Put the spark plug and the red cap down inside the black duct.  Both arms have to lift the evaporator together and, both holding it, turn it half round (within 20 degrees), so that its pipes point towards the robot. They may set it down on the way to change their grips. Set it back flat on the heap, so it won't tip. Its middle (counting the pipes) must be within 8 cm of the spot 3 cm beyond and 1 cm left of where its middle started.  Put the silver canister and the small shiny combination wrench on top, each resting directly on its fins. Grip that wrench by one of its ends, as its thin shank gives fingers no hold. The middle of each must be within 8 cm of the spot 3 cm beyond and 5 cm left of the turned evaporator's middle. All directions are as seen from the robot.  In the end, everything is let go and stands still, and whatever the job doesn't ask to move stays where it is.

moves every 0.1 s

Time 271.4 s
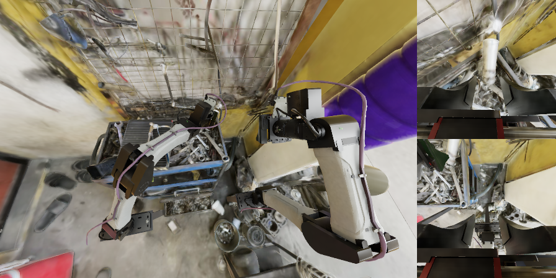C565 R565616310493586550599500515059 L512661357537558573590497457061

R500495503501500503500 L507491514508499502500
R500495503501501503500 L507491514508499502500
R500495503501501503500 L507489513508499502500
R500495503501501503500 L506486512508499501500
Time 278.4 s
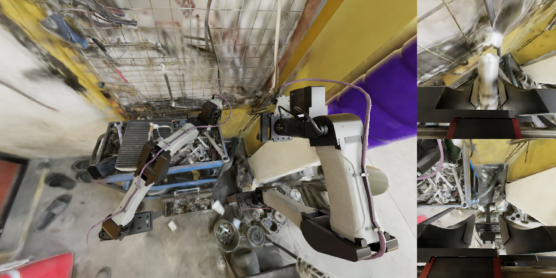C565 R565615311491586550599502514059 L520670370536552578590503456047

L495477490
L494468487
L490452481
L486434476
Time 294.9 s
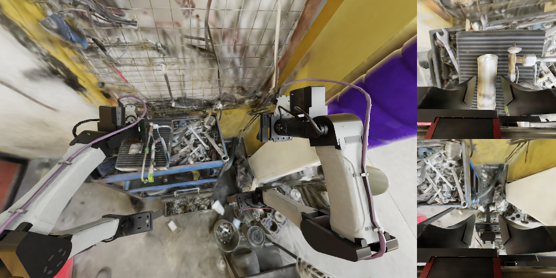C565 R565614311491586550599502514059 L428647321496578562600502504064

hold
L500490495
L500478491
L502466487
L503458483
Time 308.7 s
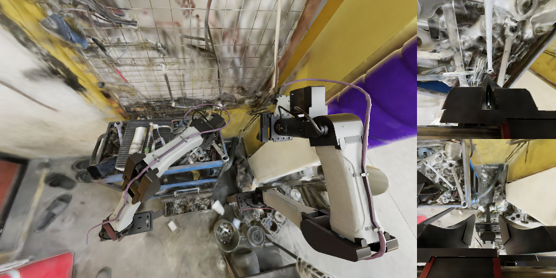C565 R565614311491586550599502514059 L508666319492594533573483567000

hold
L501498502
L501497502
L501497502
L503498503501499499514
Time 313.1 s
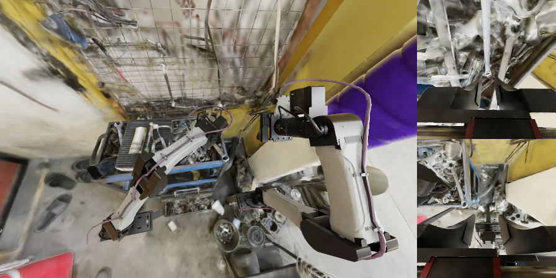C565 R565614311491586550599502514059 L511671321490594531571485569031

L503518503
L503519503
L504517504
L505513505500500500500
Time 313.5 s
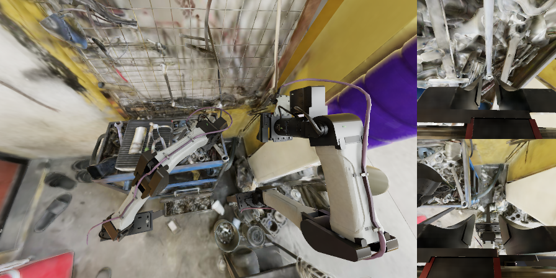C565 R565614311491586550599502514059 L510674320488595530571487569031

L504513504
L504512504
L504508504
L504508504
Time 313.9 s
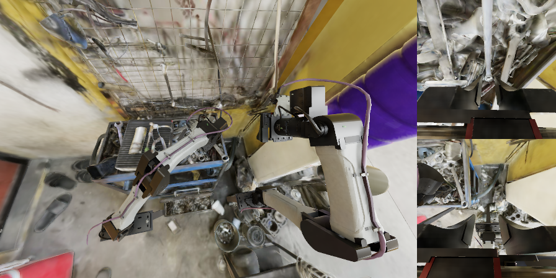C565 R565614311491586550599502514059 L511675321488595530571487569031

L504508503
L503508503
L503508503
L503508503
L503508503
L503508503
L503508502
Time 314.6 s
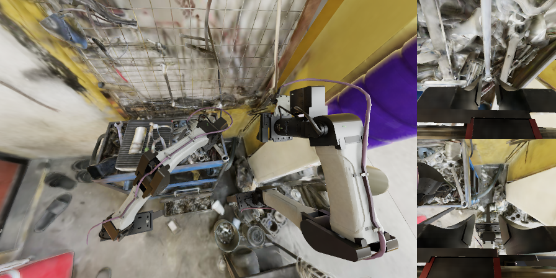C565 R565614311491586550599502514059 L511675321488595530571487569031

L503508502
L503508502
L503508502
L503508502
L503508502
L503508502
L502508501
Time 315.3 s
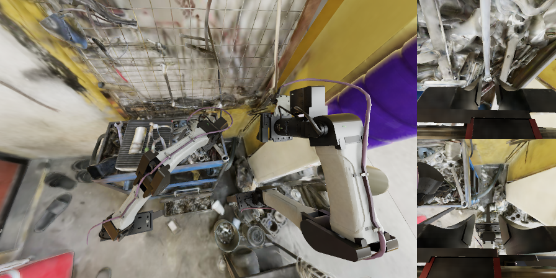C565 R565614311491586550599502514059 L511675321488595530571487569031

L502508500
L502505499
L503501499
L504499498500500500496
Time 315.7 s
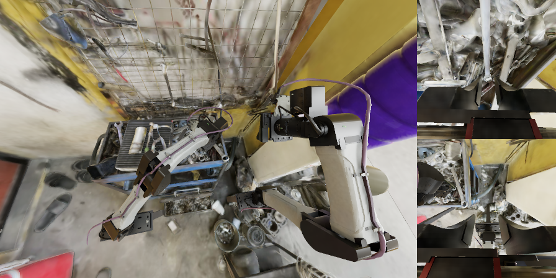C565 R565614311491586550599502514059 L511675321488595530571487569030

L505497497
L504500496
L504503496
L503506496
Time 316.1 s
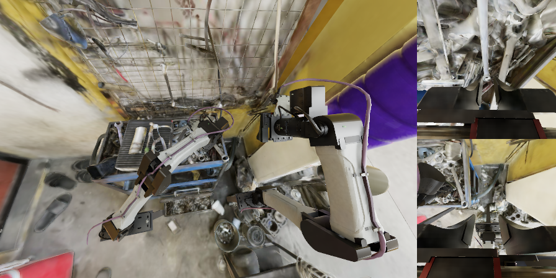C565 R565614311491586550599502514059 L512674322487594531571487570027

L503509496
L502510495
L502509495
L502509495
L502509495
L502509495
L502510495
L502509495
L502509495
L502509495
L502510495
L502509495
L501505495
L501500495
L500496496
L500491496
L500490495
L498490493
L497491492
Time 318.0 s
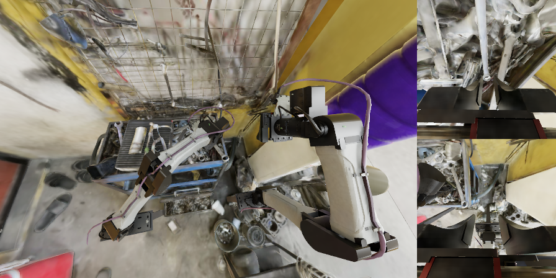C565 R565614311491586550599502514059 L512674322488594531571486569027

L496491493
L497490494
L497490494
L497490494
L497490494
L497490494
L497491494
L497491494
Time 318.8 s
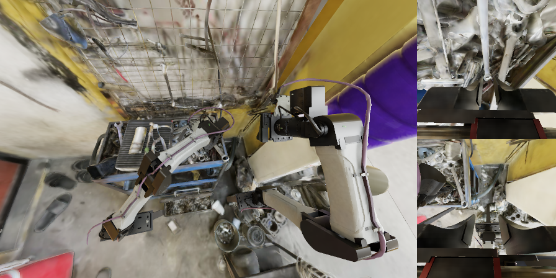C565 R565614311491586550599502514059 L512674321487594531571487570027

L498491495
L498491496
L498491496
L499491496
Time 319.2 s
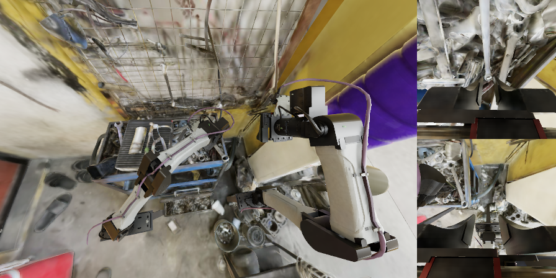C565 R565614311491586550599502514059 L512674321487594531571487570027

L499491496
L499491496
L499491496
L499491496
L499491497
L499491496
L500491497
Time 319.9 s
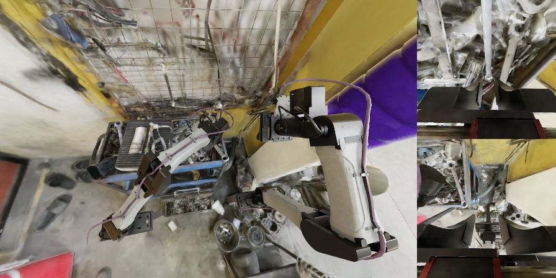C565 R565614311491586550599502514059 L511675321486594530571488570027

L501491498
L501490499
L502490499
L502490499
L502490499
L502490499
L502490499
L504490498
L506491496
L506491496
L505491496
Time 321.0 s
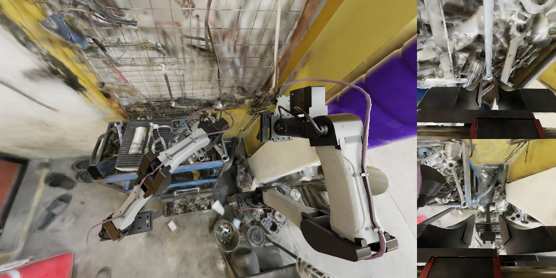C565 R565614311491586550599502514059 L511675320486594530570489570027

L505494496
L504497495
L505499495
L504502495
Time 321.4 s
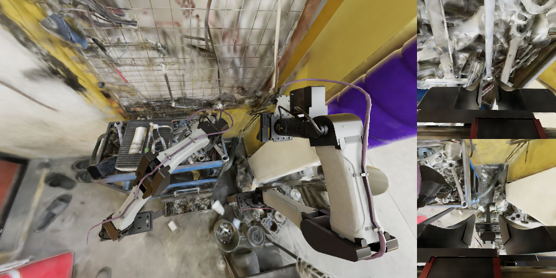C565 R565614311491586550599502514059 L511675320486594531570487570027

L504502495
L504504494
L504506494
L504506494
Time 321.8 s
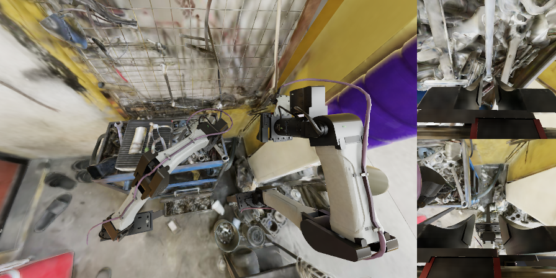C565 R565614311491586550599502514059 L511675320487594532570486570027

L504506494
L504506494
L504506494
L503506494
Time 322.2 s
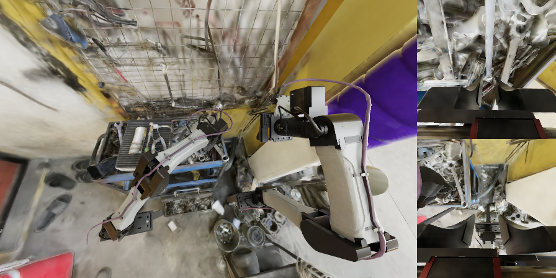C565 R565614311491586550599502514059 L511675320487594532570486570027

L503506494
L503506494
L503506494
L503506495
L503502495
L504498496
L504495497
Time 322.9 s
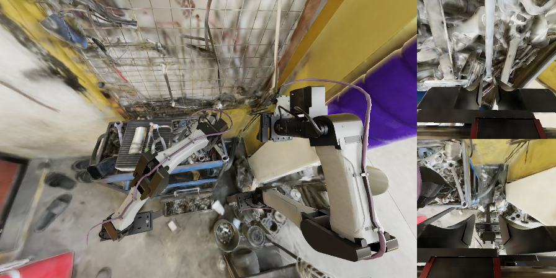C565 R565614311491586550599502514059 L511675320487594532570486570027

L505491498
L505490500498501500505
L504492501498501500505
L503498500
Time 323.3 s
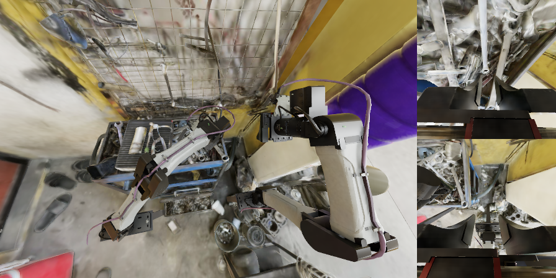C565 R565614311491586550599502514059 L513669320490594533570484569031

L501503497497500502500
L501507498497500502500
L501508499
L501508501
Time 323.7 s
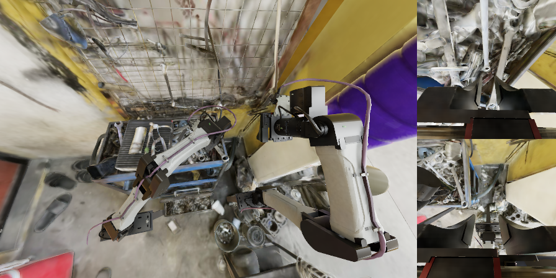C565 R565614311491586550599502514059 L513668319489594531571486569032

L501508502
L501507503
L502507503
L502507503
L502507503
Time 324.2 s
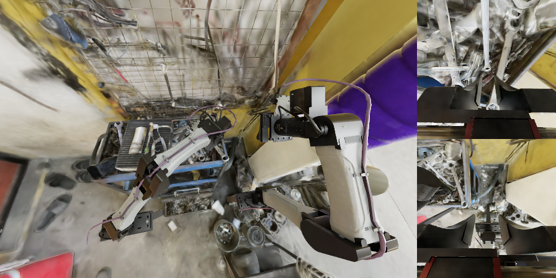C565 R565614311491586550599502514059 L513668319488594531571486569032

L502508503
L502508503
L502508503
L502508503
L502508503
L502508503
L502508503
L502508504
L501507503
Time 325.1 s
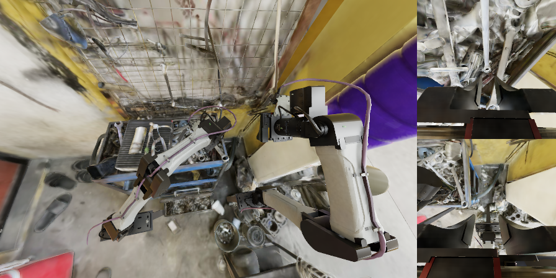C565 R565614311491586550599502514059 L513669319488595530571487569032

L501504503
L501503503
L501503503
L501503503
L501503503
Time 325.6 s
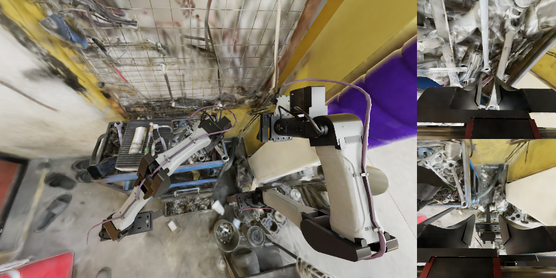C565 R565614311491586550599502514059 L513669319488595530571487569032

L500503502
L499503501
L499502501
L499502501
L499502501
L497504502
L496507503
L495508503
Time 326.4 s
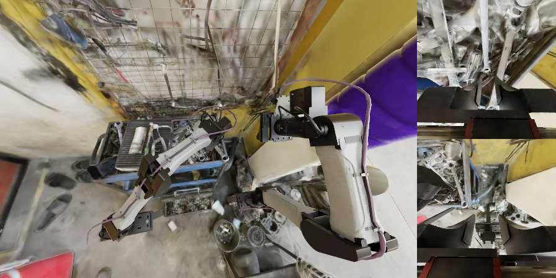C565 R565614311491586550599502514059 L513670319488595530571487569032

L495510503
L496510504
L498506506
L498504507
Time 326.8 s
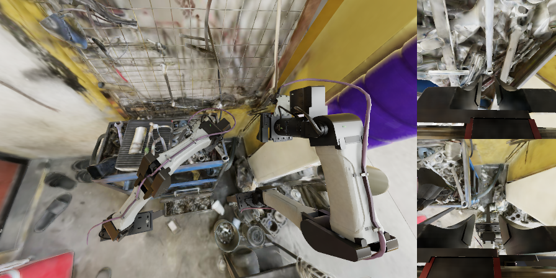C565 R565614311491586550599502514059 L512672318487595529571489570032

L498504507
L498504506
L498504506
L498505506
L498504506
L498504506
L497504506
L497504506
L497504506
L497500507
L497496507
L496495510
L496494513
L496495512
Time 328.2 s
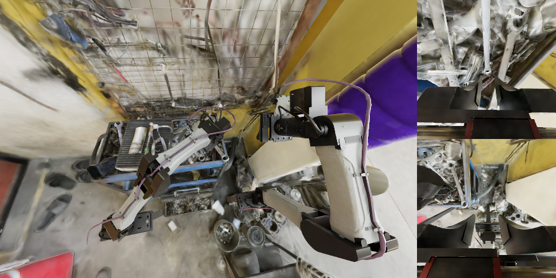C565 R565614311491586550599502514059 L513671319488595530570487570032

L495499509
L495502505
L496503504
L495502504
L495502504
L496502504
L495502504
L495502504
L496502504
L495502504
L495502504
L495502504
L495502504
L495502504
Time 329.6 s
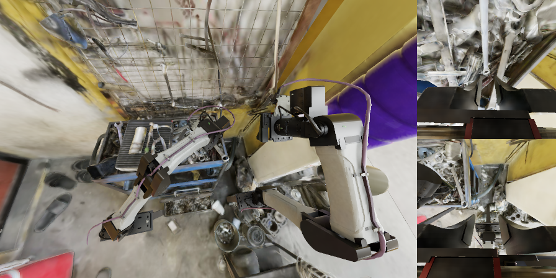C565 R565614311491586550599502514059 L512670320489595530570486570032

L495502504
L496502504
L497502503
L499501501
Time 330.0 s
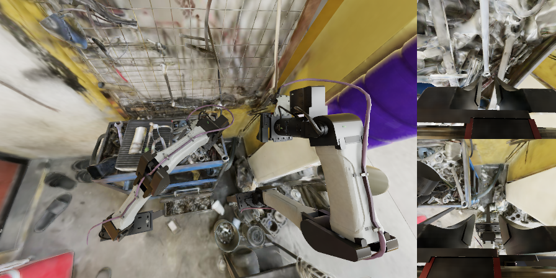C565 R565614311491586550599502514059 L511671321488595530570487570032

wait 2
L501503500
L501506500
L501508499
L501511499
L502513499
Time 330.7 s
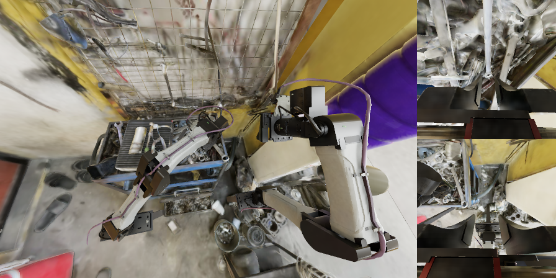C565 R565614311491586550599502514059 L510673320487595529571489570032

L504511501
L505509502
L504509501
L503507500
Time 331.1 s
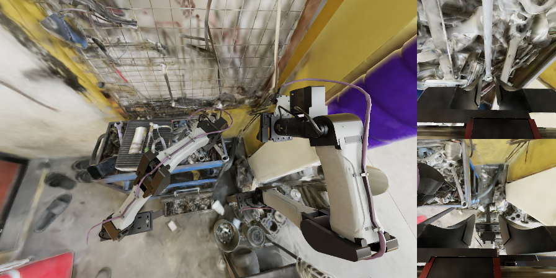C565 R565614311491586550599502514059 L511675321487595529571488570032

L503506500
L502506499501500500490
L502505499501500500490
L502506499501500500494
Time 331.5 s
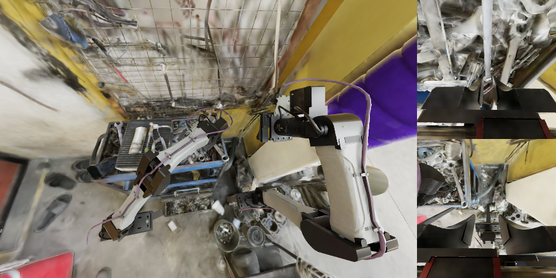C565 R565614311491586550599502514059 L511675321487595529571488570022

L503503499
L503503500
L503503500
L502503500501500499493
L503503500501500499493
L503503500501500499494
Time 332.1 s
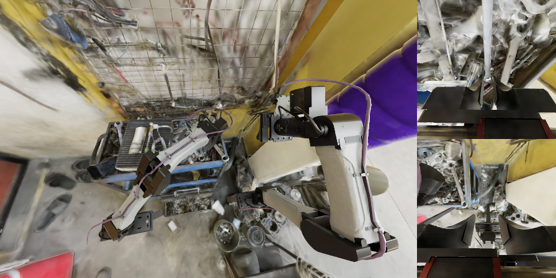C565 R565614311491586550599502514059 L511675321487595529571488570021

L503503500501500499494
L503503500501500499494
L503503500501500499504
L502503499
L502503499
L502503499
L501503499
L501503499
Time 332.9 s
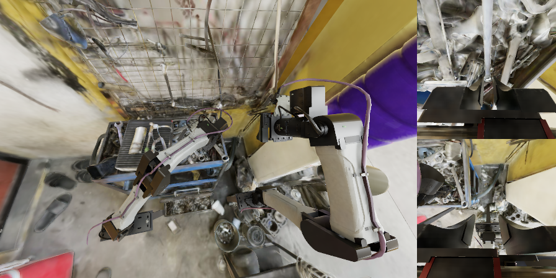C565 R565614311491586550599502514059 L511675321488595529571488570021

L502503499
L502503499
L502503499
L501503499
L501501500
L502498501
L502496501
L503493502
L502492504
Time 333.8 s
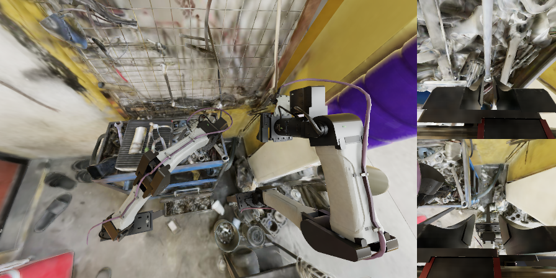C565 R565614311491586550599502514059 L511675321488595529571487570021

L501491504
L498491504
L496492505
L496493504
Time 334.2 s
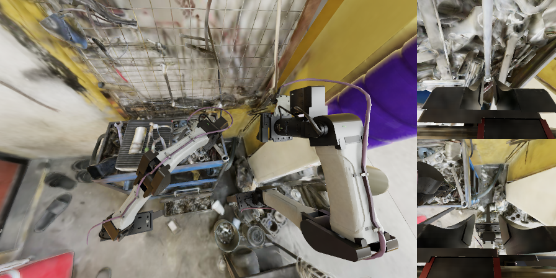C565 R565614311491586550599502514059 L511674322489595530571487570021

L496494504
L497494503
L498494502
L498494502
L498494502
L498494502
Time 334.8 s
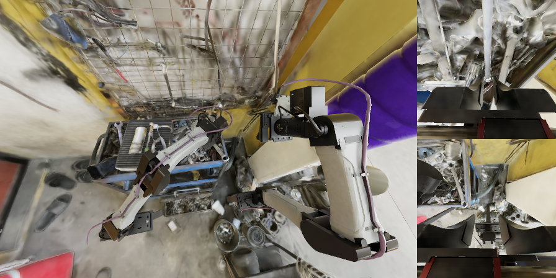C565 R565614311491586550599502514059 L511674322489595529571487570021

L498495502
L499495502
L499495502
L499495502
L498496502
L498496502
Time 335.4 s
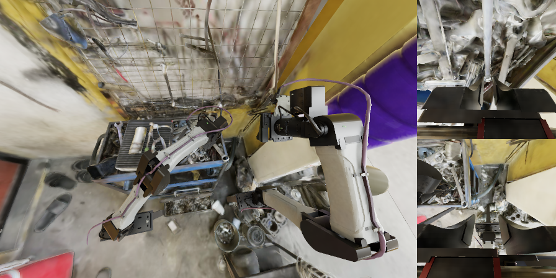C565 R565614311491586550599502514059 L511674322489595530571487570021

L499496502
L499497501
L499497501
L499498501
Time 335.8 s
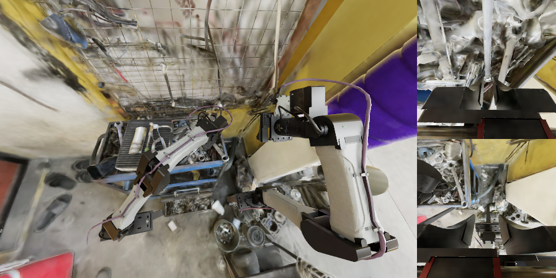C565 R565614311491586550599502514059 L511673322489595530571487570021

L499498501
L499498501
L499498501
L499498501
L499498501
L499499501
L499499501
L499499501
L499499501
L499499501
L499494501501500500500
L499489501502500499500
L499485501503500498490
L499480501504500497490
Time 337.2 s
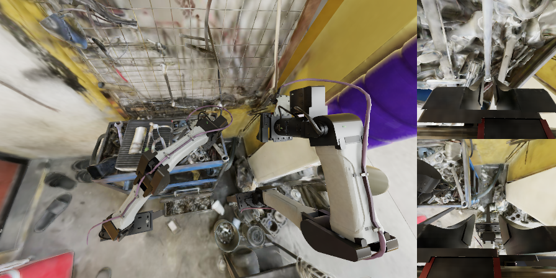C565 R565614311491586550599502514059 L511673322488595529571487570021

L499475501505500496490
L499469502506500495490
L500451504509501491490
L500437505512502487490
